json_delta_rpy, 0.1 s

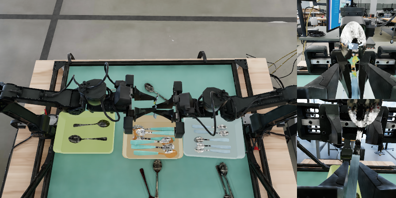R -5 -25 309, 1 100 0, 100 -1 0, 10. L -3 -14 344, 1 -100 -10, -100 -1 1, 33. Camera -290 -16 1016, 42 2 -91, 0 -100 -2

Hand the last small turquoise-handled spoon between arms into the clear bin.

{"right": {"grip": 0.00}, "left": {"position": {"x": 0.0, "y": 4.4, "z": 4.9}, "grip": 0.43}}
